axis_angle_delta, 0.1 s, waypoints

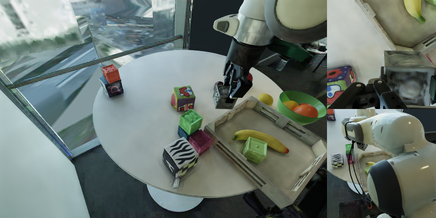R 520 77 188, 2 2 -100, -82 58 0, 49. Camera 324 438 505, 58 -38 -72, -55 -83 -1

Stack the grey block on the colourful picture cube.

position: 6.5 0.1 1.5; rotation: -0.24 0.20 0.95 4.9; gripper: 0.9
